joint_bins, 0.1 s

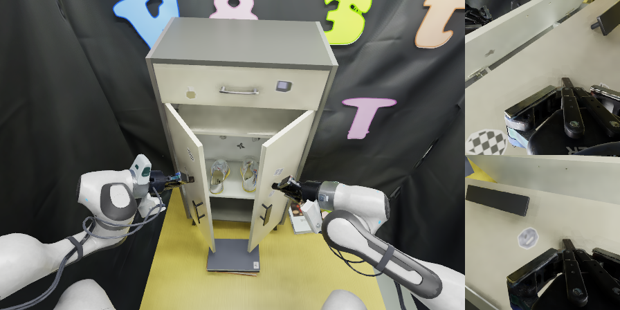R joints 59 -71 -63 -163 -12 160 26, 437 -180 636, 46 79 -41, 2 45 89, 1. L joints -42 -48 26 -160 -52 160 26, 433 123 657, 50 -72 -48, 23 64 -74, 0. Camera -111 -54 1354, 69 4 -72, 6 -100 0

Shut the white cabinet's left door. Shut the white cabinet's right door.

138 136 126 131 129 140 129 5 122 138 126 135 122 137 128 0
